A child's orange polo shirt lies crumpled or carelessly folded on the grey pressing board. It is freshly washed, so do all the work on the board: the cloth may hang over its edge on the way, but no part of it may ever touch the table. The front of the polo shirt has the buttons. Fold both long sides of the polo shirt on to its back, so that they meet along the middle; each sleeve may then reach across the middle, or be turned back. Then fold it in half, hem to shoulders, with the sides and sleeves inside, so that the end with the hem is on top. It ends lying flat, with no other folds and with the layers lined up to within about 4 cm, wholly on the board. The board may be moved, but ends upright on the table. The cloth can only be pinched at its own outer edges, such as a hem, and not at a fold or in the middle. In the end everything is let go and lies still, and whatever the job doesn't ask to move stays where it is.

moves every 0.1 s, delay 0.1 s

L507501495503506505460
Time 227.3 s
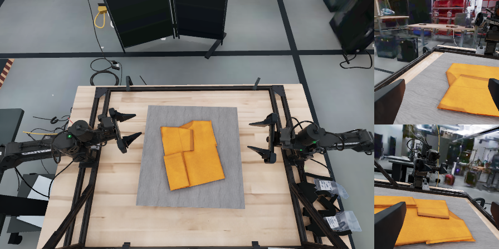C565 R556677319401493515516483597080 L454685331593503535536496407080

L514502490506512510460
L518502487507515512466
L518503488507515513486
L517503489507515513495
L517503488507516512500
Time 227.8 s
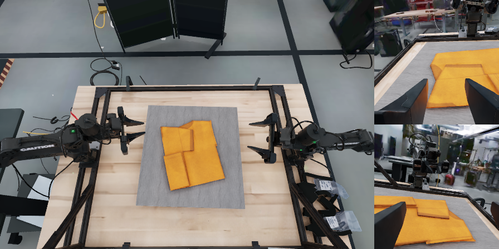C565 R556677319401493515516483597080 L460687326597518517516509402034

L518503487507516512500
L518503488507515512500
L517503488507515513500
L516504487507515513500
L517502488508515512500
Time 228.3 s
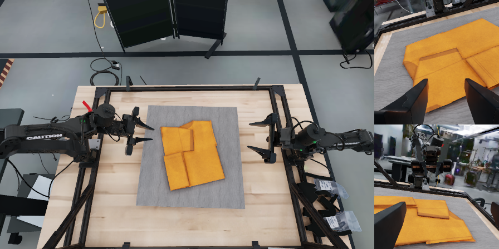C565 R556677319401493515516483597080 L468690320592540494485520403034

L517503489508515513500
L517503488507515513500
L516503488507515512500
L516503489507515512500
L517502489507515512500
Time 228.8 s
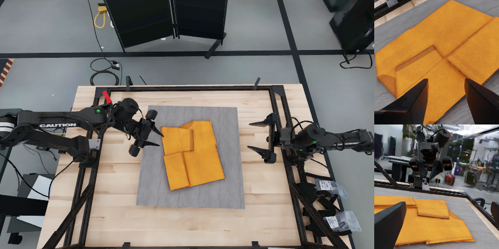C565 R556677319401493515516483597080 L475692315577560477456524414034

L517503488507515513500
L516503488507515513500
L516503489507515513500
L516503489507515512500
L516504490508515512500
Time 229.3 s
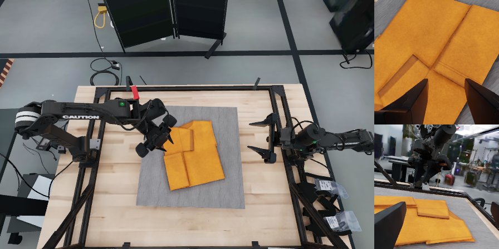C565 R556677319401493515516483597080 L482693309553578467429519432034

L516505490507515512500
L516505490507515513500
L515506489507515513500
L509503494505509507500
L507505495504508506500
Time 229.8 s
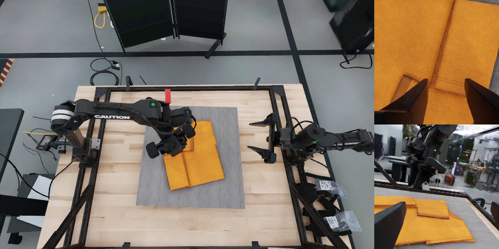C565 R556677319401493515516483597080 L489696305526590467411509455034

L508506495504509507500
L508507494504509508500
L504504497503505505500
L502505499502504504500
L501506500502505504500
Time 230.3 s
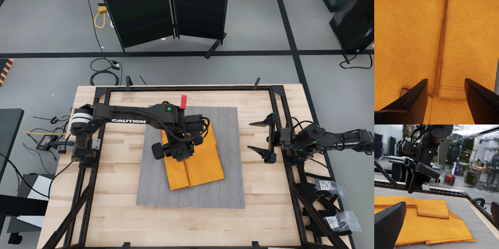C565 R556677319401493515516483597080 L492698303513594469406502466034

L500506500502505504500
L500506500502504503500
L500505500502504503500
L500505499502504503500
L500504499502504503500
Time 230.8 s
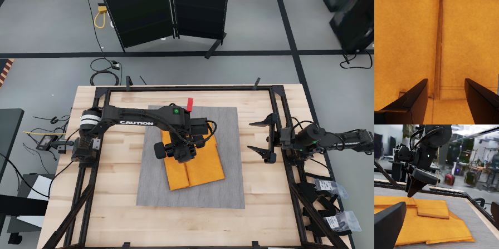C565 R556677319401493515516483597080 L492701303505596471404497473034

L499504500501503502500
L500501500
hold
hold
hold
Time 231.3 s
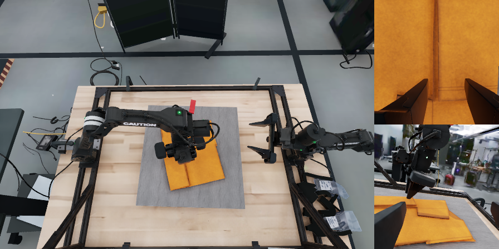C565 R556677319401493515516483597080 L492702303502596472403495476034

L501502499
L503503499
L503504499
L503504498
L502503498
L501503500
L500504500
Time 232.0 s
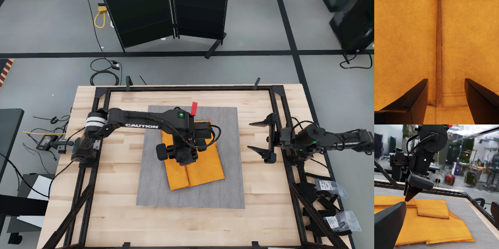C565 R556677319401493515516483597080 L493704302502596472403495476034

L500506500
L500504500
L500503500
L499504500
L500505501
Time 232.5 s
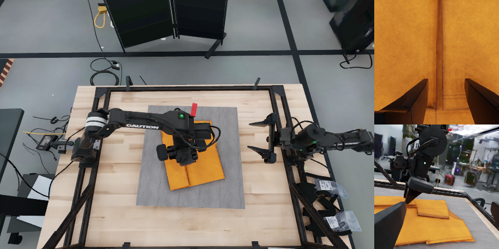C565 R556677319401493515516483597080 L493706303502596472403495476034

L500503500
L499504500
L500505500
L500504500
L500503500
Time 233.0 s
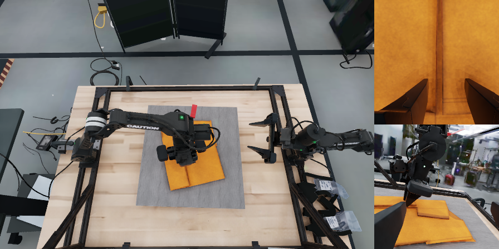C565 R556677319401493515516483597080 L493708303502596472403495476034

L500504500
L500504500
L500505500
L499504500
L500500500
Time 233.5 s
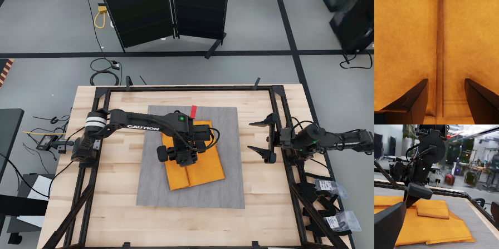C565 R556677319401493515516483597080 L493710302503596472403496476034

hold
hold
hold
L500501500500500499466
L500500500500500499466
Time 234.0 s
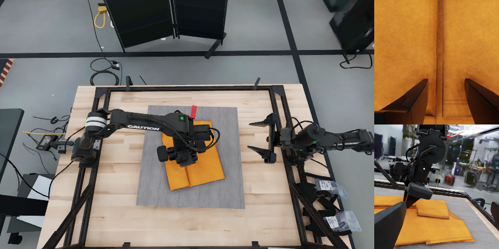C565 R556677319401493515516483597080 L493709302503596472403496476028

L500500500500500500478
L498501499500500501488
L500500500500500500488
L500500500500500500488
hold
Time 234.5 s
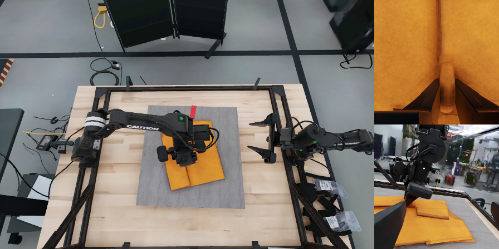C565 R556677319401493515516483597080 L493709302503596472403496476012

hold
L500497500501500497490
L499496500502500493490
L499492500504500487490
L499489500504500482490
L499488500504500480490
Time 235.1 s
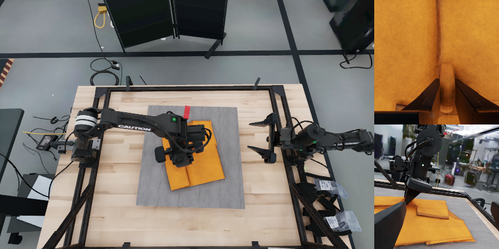C565 R556677319401493515516483597080 L493708302515596476403509477012

L498489500504500480490
L498488499505500480490
L497489499505500480490
L497489499505500480490
L496489500504499480490
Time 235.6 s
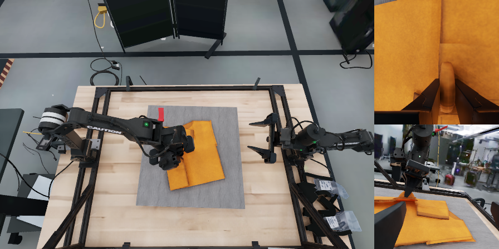C565 R556677319401493515516483597080 L492704302544588482411540479012

L495489500504499481490
L494488499505500480490
L491487498505500480490
L489486498505500480490
L483482497504500484490
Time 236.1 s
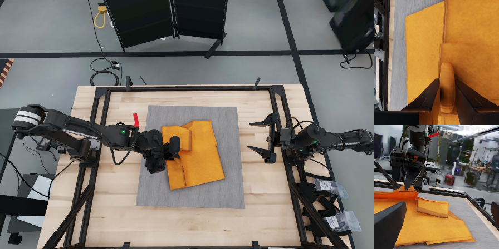C565 R556677319401493515516483597080 L490699302573567489432572484012

L478481496503500487490
L475483494501500494490
L474487494
L472494494
L471502494
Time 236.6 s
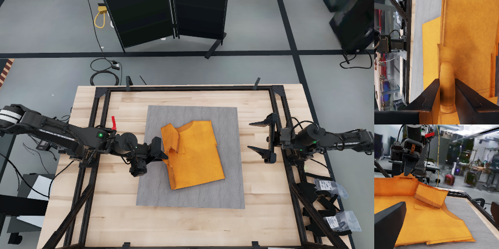C565 R556677319401493515516483597080 L479691299582557491443581488012

L472510494
L474514494
L479520495
L483523497
L491515499500499499522
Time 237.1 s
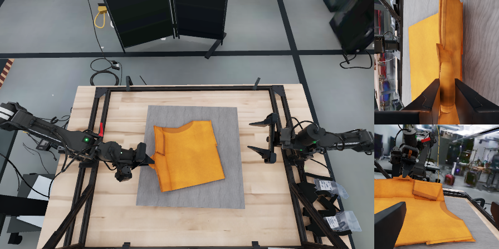C565 R556677319401493515516483597080 L466698296582557491443581488012

L497504499500500499522
L500500500500500499518
hold
hold
hold
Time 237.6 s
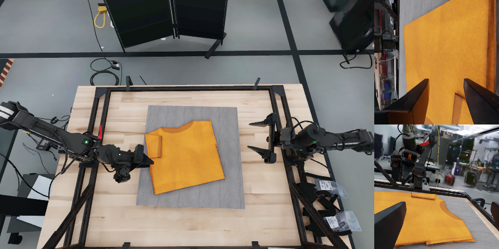C565 R556677319401493515516483597080 L465700296583556492444582488032

hold
hold
hold
L494484501
L488469501
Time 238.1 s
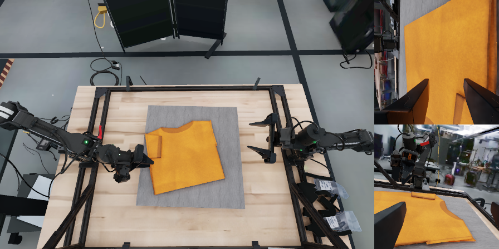C565 R556677319401493515516483597080 L465699296583555491444582488032

L484463501
L484463502
L490479502
L496494500
hold
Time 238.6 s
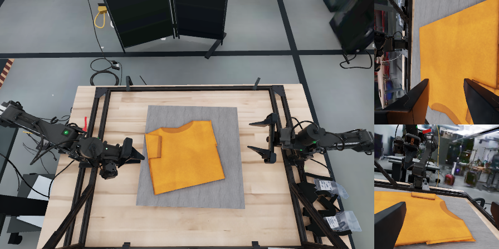C565 R556677319401493515516483597080 L459685296583555491444582488032

hold
hold
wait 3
L501500501499499500500
L503503504497496501500
L506505507493492501500
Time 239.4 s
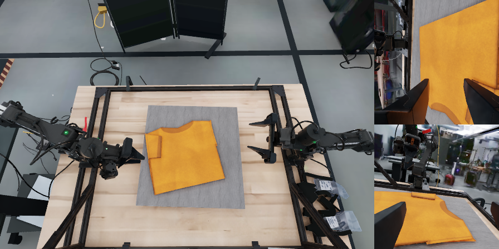C565 R556677319401493515516483597080 L459685296583555491444582488032

L509507510489489501500
L511509514486485501500
L512511518483483500500
L512513522480480500500
L512514525479478499500
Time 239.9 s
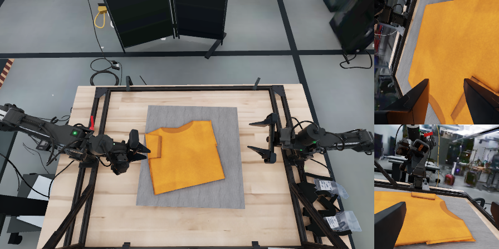C565 R556677319401493515516483597080 L464689303584555501451575456032

L512515527478477498500
L511515530477475497500
L509516531476475497500
L507517531475475496500
L505517532476475495500
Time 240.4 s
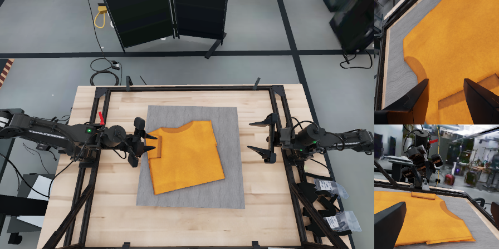C565 R556677319401493515516483597080 L469696315583554515478554419032

L503516532477476494500
L500515530479477493500
L498515528481479494500
L498512524483481494500
L498510522485483494500
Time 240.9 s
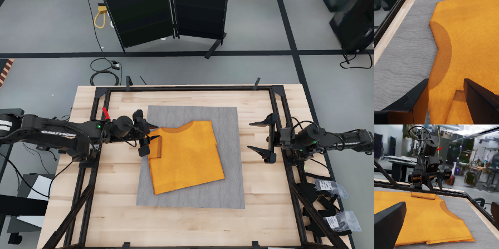C565 R556677319401493515516483597080 L470703329579554529521520404032

L498509517488487495500
L497507513491490496500
L498504507495495498500
L499502503
L500500500
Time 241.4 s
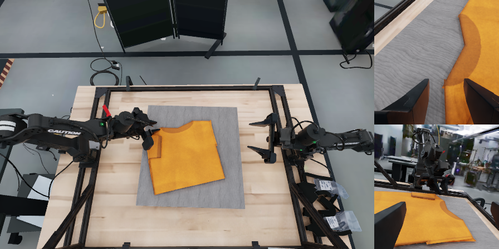C565 R556677319401493515516483597080 L469707337576554536543500410032

hold
hold
hold
hold
R499499500500500499500
R497497501500500497500
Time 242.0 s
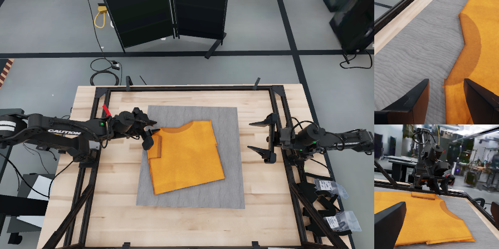C565 R556677319401494515516483597080 L469707337576554536543500410032

R494496501501499496500
R492496502501499495500
R490495503501499494500
R486495504500500492500
R482496505500500491500
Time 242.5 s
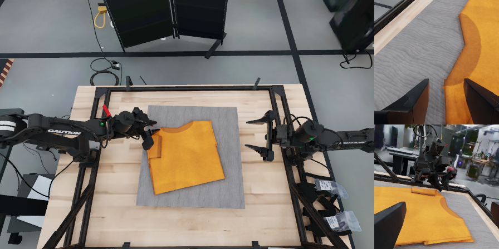C565 R553675320401502514514481597080 L469707337576554536543500410032

R479496506499499491500
R476499508499499491500
R472502510498499491500
R469505513497499490500
R468509516496499490500
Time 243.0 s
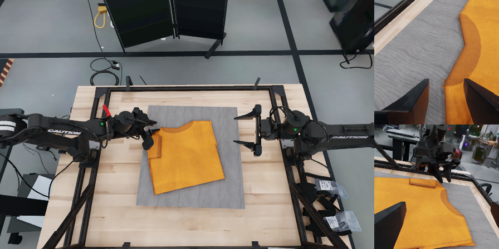C565 R542674323402516513510481598080 L469707337576554536543500410032

R467513518496499490500
R466517520496499491500
R467519523495499491500
R469523524494500491500
R472525524494500492500
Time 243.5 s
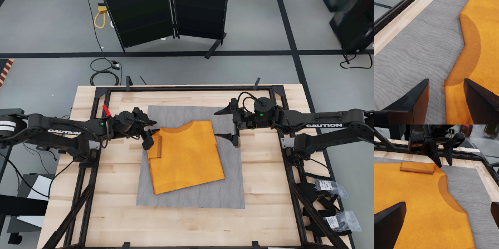C565 R526683332407535510506488599080 L469707337576554536543500410032

R475527524494500493500
R478528523495499494500
R482527521495499495500
R486524518495500496500
R489521516496501497500
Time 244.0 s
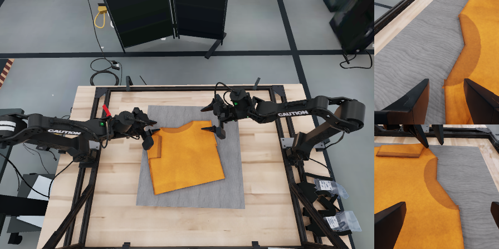C565 R514698345412548505504498600080 L469707337576554536543500410032

R492516511497500498500
R495510507
R498504503
hold
hold
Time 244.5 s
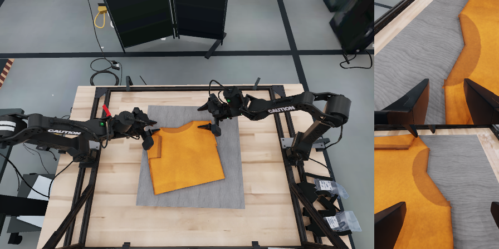C565 R511703349413550503505501600080 L469707337576554536543500410032

hold
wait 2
R499501500500500499460 L502502500
R498501500500500499460 L504503500
R498501500500501500466 L504503500
R498502500500500500486 L504503500
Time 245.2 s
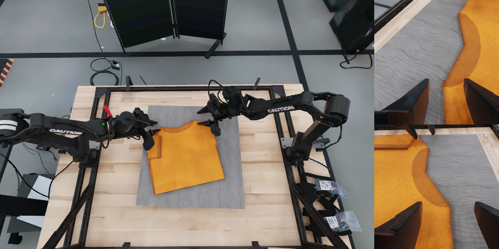C565 R511703349414550503505501600044 L470708337576554536543500410032

R499503500500500500495 L504503500
R499502500 L504502500
R498503499 L503503501
R497504500 L501504501
R497503500 L500505500
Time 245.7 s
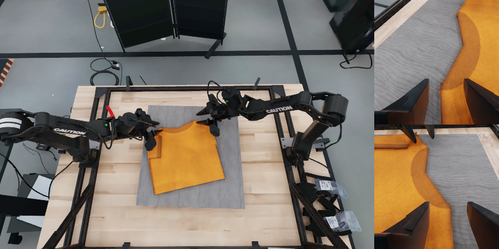C565 R510704349413550504505501600035 L472709337576554536542500409032

R497502500 L500506500
R498503500 L500506500
R499504501 L499506500
R500506500 L500505500
R501506500 L500505500
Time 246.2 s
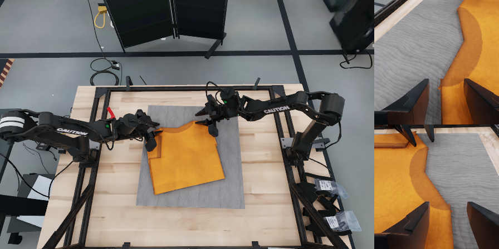C565 R509706349413550504505501600035 L472711337576554536543500409032

R500506499 L500505500
R500506499 L499506500
R500506499 L499506500
R500500500 L500500500
R500500500 L500500500
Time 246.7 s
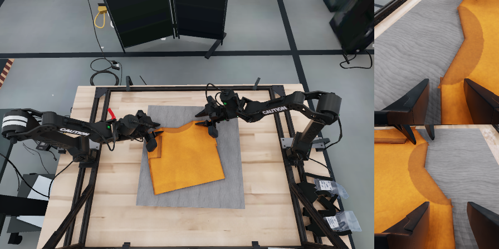C565 R509708349413550504505501600035 L472713337577553536543500409032

hold
hold
R501503500 L499502500500500500467
R501505499 L500501500500500499467
R501506499 L500501500500500500479
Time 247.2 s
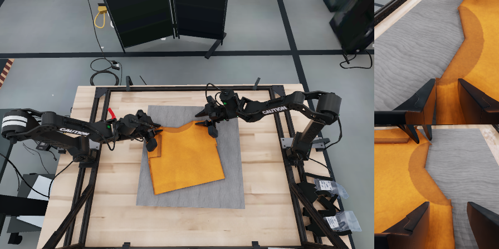C565 R509708349413550504505501600035 L472712338577553536543500410016

R500504499 L499501500500500501488
R500505499 L499500500500500500488
R500500500 L500500500500500500488
R500500500
hold
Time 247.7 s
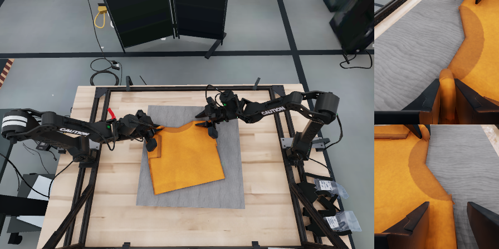C565 R509710349414550504505501600035 L472713338576554536543500410012

hold
R500500500500500500466
R500500500500500500466
R500501500500500500479
R500500500500500500489
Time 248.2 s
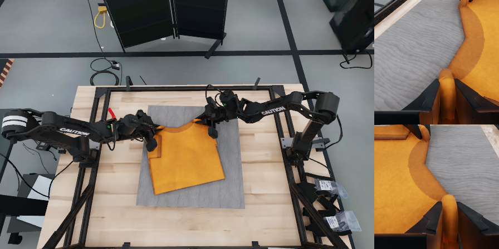C565 R509710349413550504505501600012 L472713338576554536543500410012

R501500500500500500489
R500499500500500500489
hold
hold
hold
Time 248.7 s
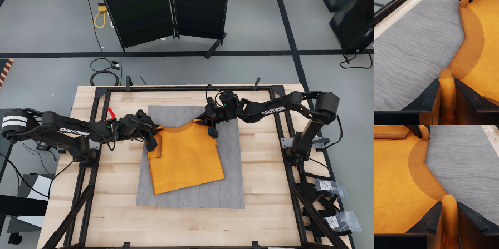C565 R509710349414550504505501600012 L472713338576554536543500410012

hold
hold
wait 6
R505491495503500502490 L503490495503500498490
R509481490507500505490 L505481490506501496490
R514470479512498508490 L508467482511503495490
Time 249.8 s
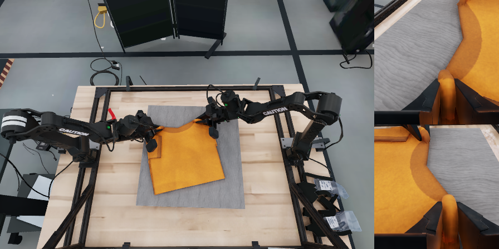C565 R510707348413548505505499600012 L473711336577552537542502409012

R517463473515498510490 L510459476515504494490
R516460468515498509490 L510455472517505496490
R515458466514499507490 L509455470516505497490
R513458465513500505490 L507454470514505499490
R512459465512501504490 L507454469513505500490
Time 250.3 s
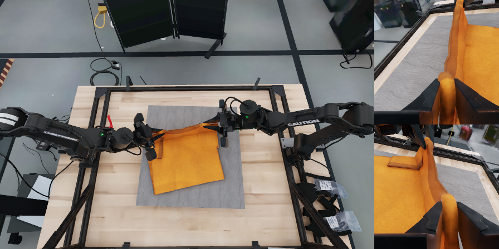C565 R516689335407534511503478597012 L477694325583539541535521409012

R510458463513501504490 L505454469512505500490
R509459463513501503490 L504456469512505499490
R508460462512501503490 L503456468513506499490
R507460462512502502490 L502457468513506500490
R506460462511502502490 L502458467513506500490
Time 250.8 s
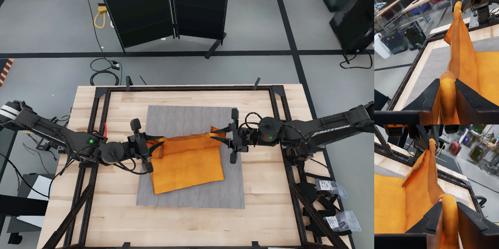C565 R521666314405524519506454589012 L480670308588528539525543413012

R505460461510501502490 L502457468513505500490
R505461461510501502490 L501458467513505500490
R504461461510501501490 L500458466513505500490
R503460460509501501490 L500459466513505500490
R502461460509501501490 L500458466512506499490
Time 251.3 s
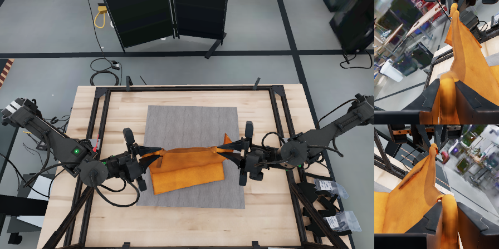C565 R523646294404517524509439579012 L482650291591520536516563424012

R501461460509501501490 L500459466512505499490
R501461460510501501490 L500459465512505499490
R501460460512501501490 L499459465512504499490
R501461460513501501490 L499459464512504499490
R501461460513501501490 L499459464513503498490
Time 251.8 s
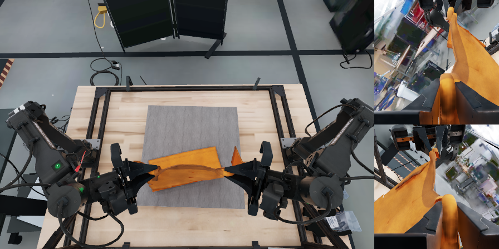C565 R523625273404510527511426566012 L482631274595512530510578438012

R501462459512501501490 L499459463513503498490
R500462459513502501490 L499459462512502498490
R500462459513501501490 L499460462511501499490
R500462459513502501490 L499459462509500499490
R500462459513502501490 L499460461508500498490
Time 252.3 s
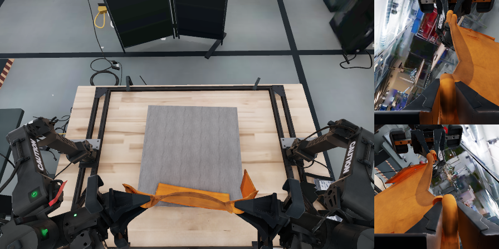C565 R523608254405502530514414549012 L482613256596503528510588455012

R500478475508501500490 L499476477504500499490
R500492493 L500492493
L500498502
L500498501
hold
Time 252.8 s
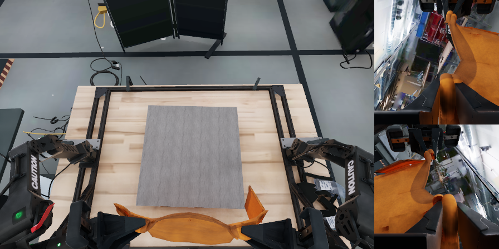C565 R523598243405497531515409539012 L482603246596501528511592461012

hold
hold
hold
hold
hold
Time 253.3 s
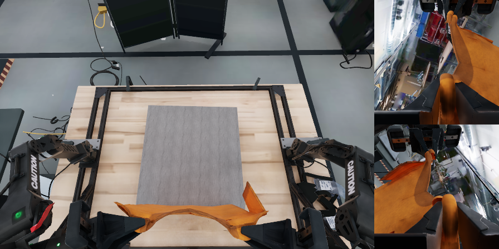C565 R523598243405497531515409539012 L482603246596500528511592461012

hold
hold
hold
hold
hold
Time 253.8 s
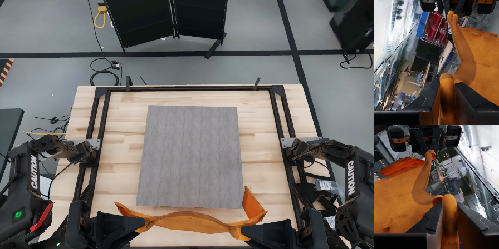C565 R523598243405497531515409539012 L482603246596500528511592461012

hold
hold
hold
hold
hold
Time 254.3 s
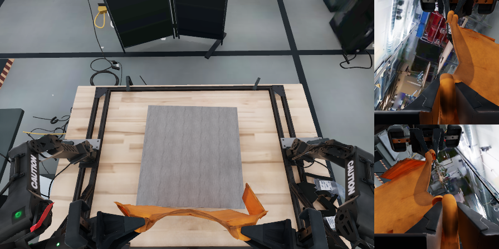C565 R523598243405497531515409539012 L482603246596500528511592461012

hold
hold
hold
hold
hold
